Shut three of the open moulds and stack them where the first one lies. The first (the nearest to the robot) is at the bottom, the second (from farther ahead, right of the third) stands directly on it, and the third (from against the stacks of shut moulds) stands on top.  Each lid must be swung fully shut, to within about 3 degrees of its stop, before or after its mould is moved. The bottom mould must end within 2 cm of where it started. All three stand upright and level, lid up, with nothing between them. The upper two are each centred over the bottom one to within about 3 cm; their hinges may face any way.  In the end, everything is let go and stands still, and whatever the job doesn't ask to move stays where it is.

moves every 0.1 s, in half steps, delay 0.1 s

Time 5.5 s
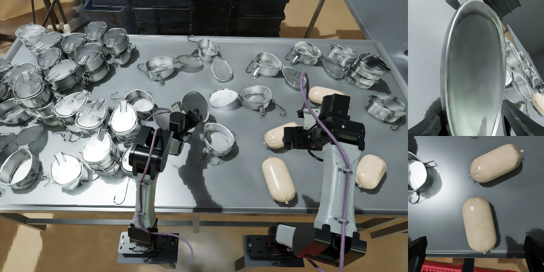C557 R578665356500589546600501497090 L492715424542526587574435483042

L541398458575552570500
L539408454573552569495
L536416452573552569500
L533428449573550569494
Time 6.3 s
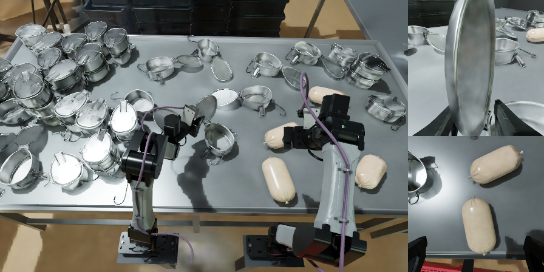C557 R578668361500588548600499502088 L500705412564518575574512434030

R466556659534452485493 L519476457566514579500
R461560670538446483492 L524500451558514583500
R460554675540444483495 L524520448548514586500
R462546676543444482493 L524534448544516588500
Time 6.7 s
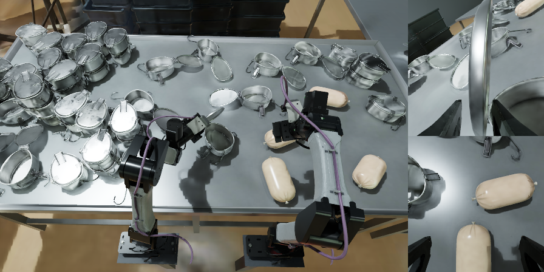C557 R574680380494584555597492523079 L505706404564522573557550435027

R460540675543444482495 L520538450546518586500
R458542673543444482492 L514540458548522586504
R455540671543444482495 L513546462548526583500
R455534671543444482493 L501528461550526577506
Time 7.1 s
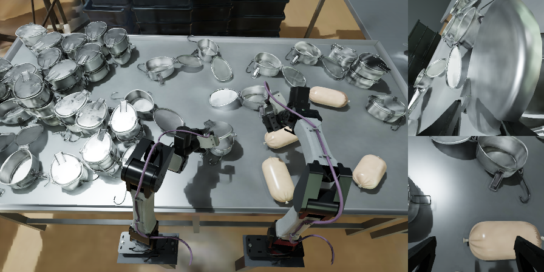C557 R569695407484577562586479547069 L510717394561537570517580443031

R454532670546444482495 L491512456549528571500
R453536664543442482492 L463482425531524543500
R452546659540442483495 L444444401516522515500
R454546643534446485494 L436432392504516501511
